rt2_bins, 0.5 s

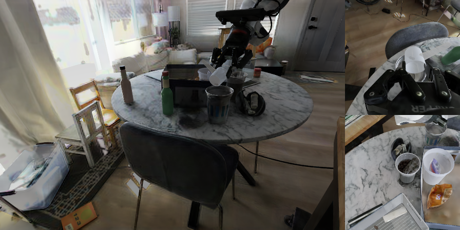R 518 41 177, 3 71 -70, 100 -5 -1, 47. Camera 275 576 338, 58 -65 -49, -76 -65 -5

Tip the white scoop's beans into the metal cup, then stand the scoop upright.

0 124 136 124 185 121 78 236
